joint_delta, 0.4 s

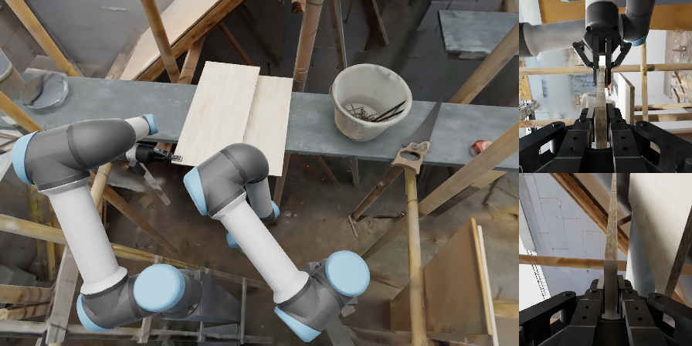R joints -144 -21 119 -281 -117 87, 437 95 49, 99 16 5, 5 -1 -100, 9. L joints -167 -39 87 -48 -153 -87, 487 273 48, -25 -97 0, 5 -2 -100, 10. Camera -110 -27 1049, 45 -1 -89, -7 -100 -2

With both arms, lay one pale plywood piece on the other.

R449549592360523502491 L425463601423453486490
